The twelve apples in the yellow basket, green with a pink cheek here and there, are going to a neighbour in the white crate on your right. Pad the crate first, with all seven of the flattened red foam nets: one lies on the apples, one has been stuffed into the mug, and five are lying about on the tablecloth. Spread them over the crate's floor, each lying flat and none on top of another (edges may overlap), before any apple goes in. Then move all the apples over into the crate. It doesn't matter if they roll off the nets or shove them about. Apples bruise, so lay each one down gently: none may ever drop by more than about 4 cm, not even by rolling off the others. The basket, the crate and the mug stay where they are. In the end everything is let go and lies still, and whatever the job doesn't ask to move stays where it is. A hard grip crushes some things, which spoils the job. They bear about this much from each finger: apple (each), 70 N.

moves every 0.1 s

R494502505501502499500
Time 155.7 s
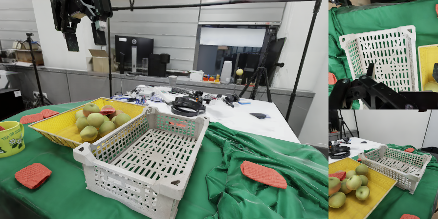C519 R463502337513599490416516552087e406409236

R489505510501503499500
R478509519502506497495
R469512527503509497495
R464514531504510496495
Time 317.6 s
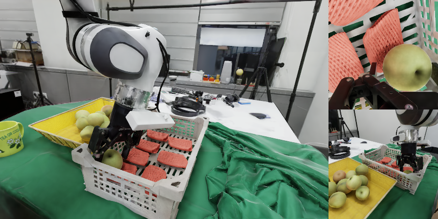C519 R468572342471595488439472426081e450414293

hold
R501489501
R501477500
R497457508501501496500
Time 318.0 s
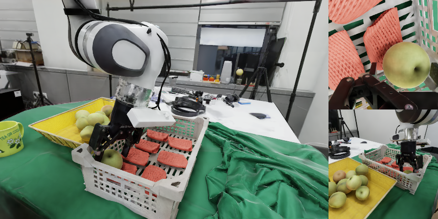C519 R468570343470595487440471426081e448413292

R493441515503502493500
R485444524503503491500
R479453528503503490500
R474465529502503491500
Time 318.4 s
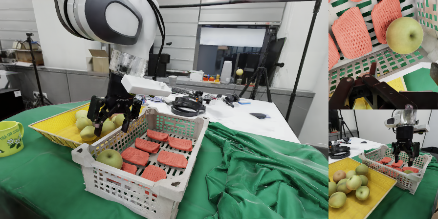C519 R466554352476597491437478425081e439408285

R478481519501503493500
R479490520500503494500
R481494525500503494500
R480495533501503494500
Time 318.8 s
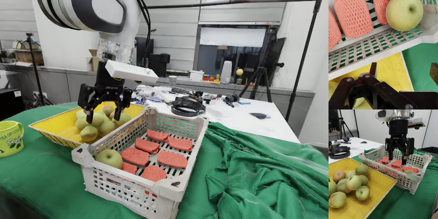C519 R458550359480598493435481426081e434407283

R485497529501503494500
R484500534502503494500
R484503537502503494500
R481505544502503494500
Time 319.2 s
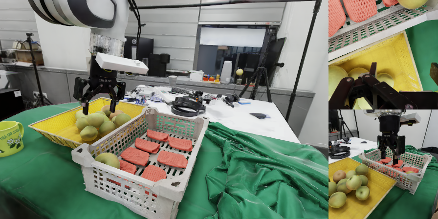C519 R454547366484598494433484427081e433407284

R485507536501502495500
R483509539502502496500
R483511542502502495500
R480511547502503495500
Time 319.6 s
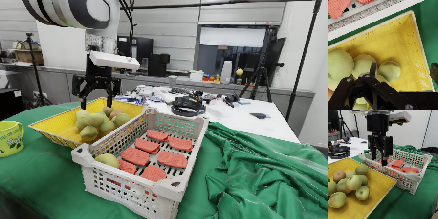C519 R447547377488599495432488428081e434409289

R483511539502502496500
R482512540502502496500
R484513539503503495500
R484513539503503495500
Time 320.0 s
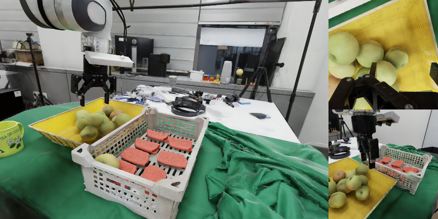C519 R442548386492600496431491429081e435411295

R484514536503503496500
R487513530502502496500
R491514526502502496500
R494515522502502496500
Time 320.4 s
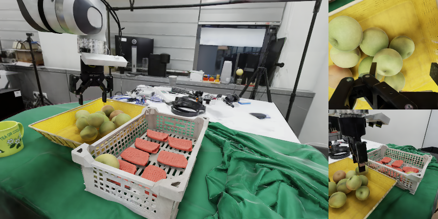C519 R438549393494600496430493429081e435414299

R495515519503502496500
R496515518503502496500
R496514516503502496500
R496514516503502496500
